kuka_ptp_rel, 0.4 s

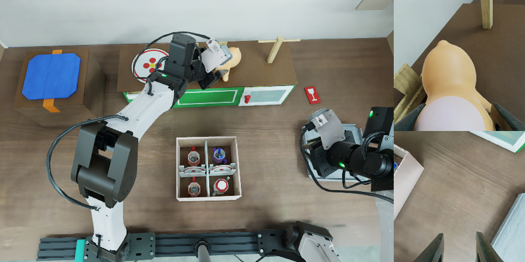R joints -17 59 62 -69 -21 -39, 228 -254 230, 45 23 -86, 45 -89 -1, 22. L joints -25 121 92 -1 28 29, 511 -58 184, 51 -73 -46, -86 -47 -21, 51. Camera 68 28 791, 35 -1 -94, -3 -100 0

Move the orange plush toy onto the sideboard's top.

R: GRIP(23.0)
L: PTP_REL {A1 0.01, A2 1.01, A3 -1.32, A4 2.76, A5 0.16, A6 0.00}
L: GRIP(44.4)
